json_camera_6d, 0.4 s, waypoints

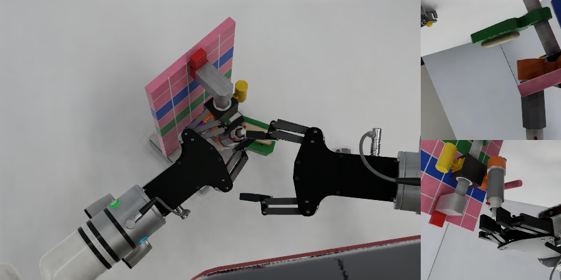R 50 28 529, -95 -8 29, -10 99 -6, 58. L 37 -8 615, 77 -60 23, -60 -80 -6, 19. Camera 831, 0 -36 -93
{"right": {"position": [0.050, 0.028, 0.529], "rotation": [0.284, 0.086, 0.955, -0.103, 0.993, -0.059], "gripper": 0.058}, "left": {"position": [0.037, -0.008, 0.615], "rotation": [-0.222, 0.095, 0.970, -0.600, -0.798, -0.059], "gripper": 0.019}}

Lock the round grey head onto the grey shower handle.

{"right": {"position": [0.053, 0.029, 0.533], "rotation": [0.302, 0.057, 0.952, -0.096, 0.995, -0.029], "gripper": 0.062}, "left": {"position": [0.034, -0.005, 0.614], "rotation": [-0.222, 0.095, 0.970, -0.600, -0.798, -0.059], "gripper": 0.021}}
